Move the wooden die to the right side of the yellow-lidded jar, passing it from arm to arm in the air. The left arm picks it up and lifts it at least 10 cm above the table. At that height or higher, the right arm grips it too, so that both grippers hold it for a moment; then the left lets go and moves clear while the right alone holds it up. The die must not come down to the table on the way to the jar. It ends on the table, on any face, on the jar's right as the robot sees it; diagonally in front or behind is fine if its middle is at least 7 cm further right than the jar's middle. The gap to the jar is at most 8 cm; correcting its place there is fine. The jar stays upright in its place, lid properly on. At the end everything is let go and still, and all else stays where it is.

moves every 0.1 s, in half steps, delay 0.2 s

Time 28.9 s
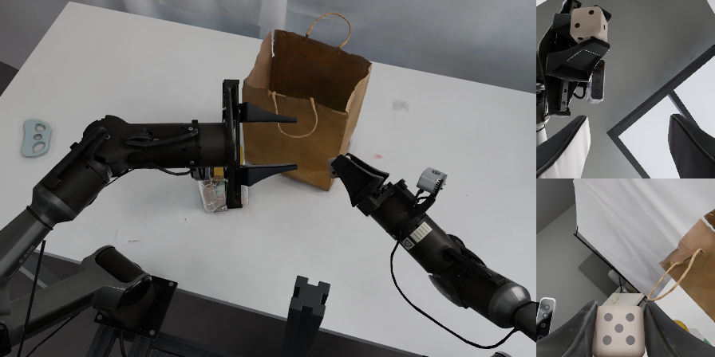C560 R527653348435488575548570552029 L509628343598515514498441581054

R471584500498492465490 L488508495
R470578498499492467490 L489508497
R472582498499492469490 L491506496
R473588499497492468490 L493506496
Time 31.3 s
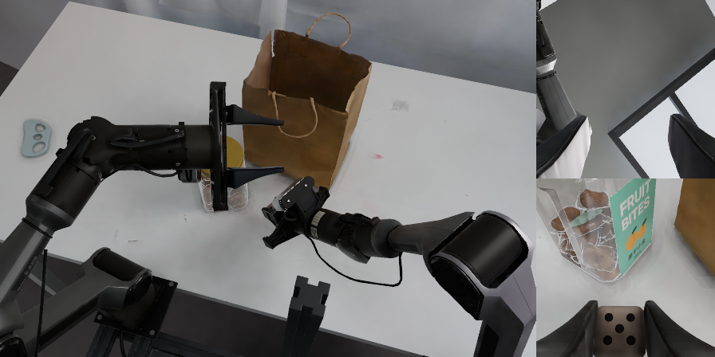C560 R503716361442558557571502570029 L505628342598516513499442582054

R499526502500498492490
R498526501
R499520502
R497514505
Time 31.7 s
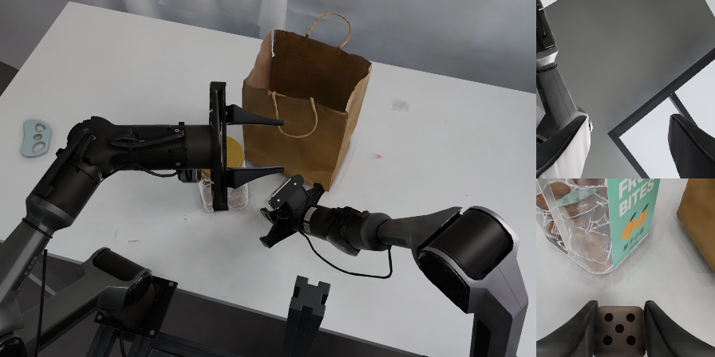C560 R504722362445562556569497572029 L505628342598516513499442582054

R497510505
R497510505
R497510505
R499506502
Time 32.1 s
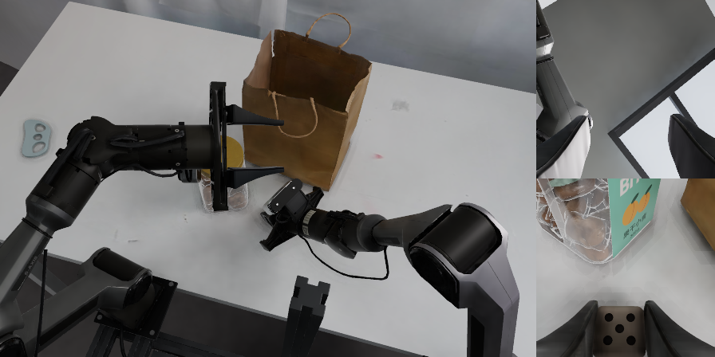C560 R504724362445562556569497572029 L505628342598516513499442582054

hold
hold
hold
hold
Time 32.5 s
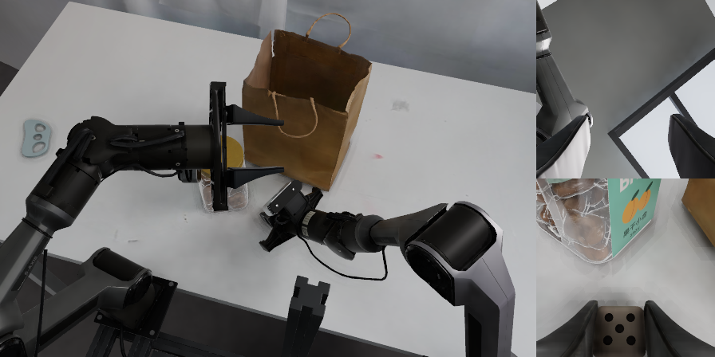C560 R503725362445562556569497572029 L505628342598516513499442582054

R501500502500500500526
R501500502500500500526
R500500500500500500521
hold
hold
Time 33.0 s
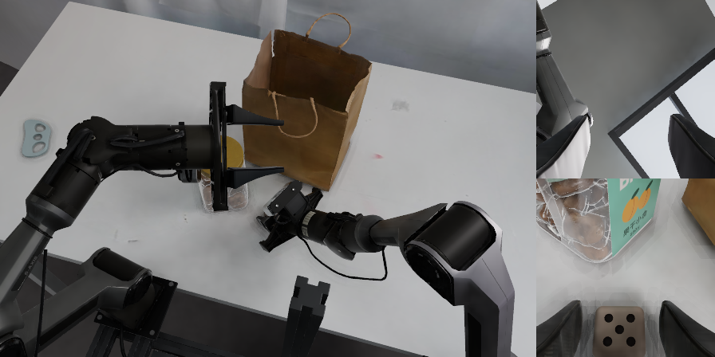C560 R503725362445562556569497572054 L505628342598516513499442582054

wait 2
R514482490
R525466478
R541444461
R553432452
